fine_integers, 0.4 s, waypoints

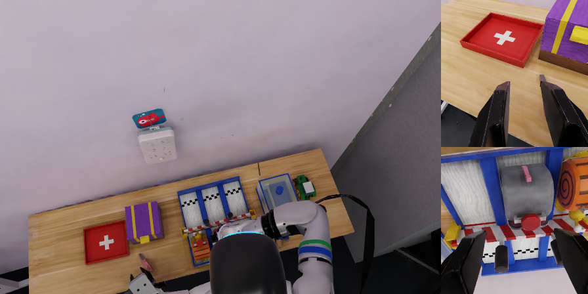R 214 16 92, 23 7 -97, -13 99 4, 62. L 123 273 72, 73 54 -42, 58 -81 -2, 27. Camera -32 31 1159, 44 -1 -90, -5 -100 -1
21443,1573,9218,-1819,28996,871,6205,12257,27272,7187,-22781,-7185,-14518,2688

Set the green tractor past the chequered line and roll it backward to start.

21287,-1025,10877,2450,30195,4177,5274,12245,27117,7696,-22769,-7301,-14711,2656
